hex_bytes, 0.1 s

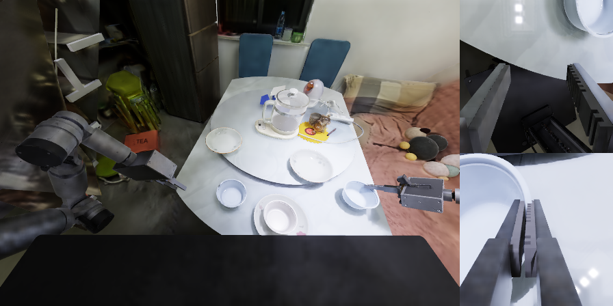R 548 556 294, -57 65 50, 79 26 55, 2. L -171 471 246, 47 88 1, 86 -45 -23, 36. Base. Head 0 50. Camera 622, 0 77 64, 100 0 0

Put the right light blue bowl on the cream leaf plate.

8397ED7CE800800800FFF8008008008008008009B8800800800800800
